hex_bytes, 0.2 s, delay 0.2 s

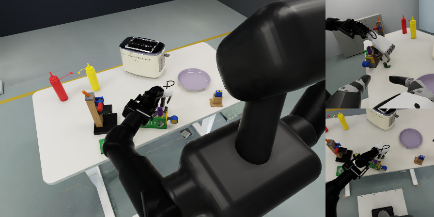R 301 588 779, -94 18 -31, -26 23 94, 29, tips -21 116 185, -22 167 203, -34 117 152, -55 123 145, -76 129 139. L 16 762 685, 12 99 -6, 44 0 90, 35, tips 20 128 171, 22 198 183, 30 145 130, 52 150 125, 74 154 119. Camera 811, 0 75 66, 100 0 0

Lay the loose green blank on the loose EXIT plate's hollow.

8008008008008008009EF80080080080080080080080080080080080080080080080A80984F800800800A73800800800800800800800800800800800800800800800
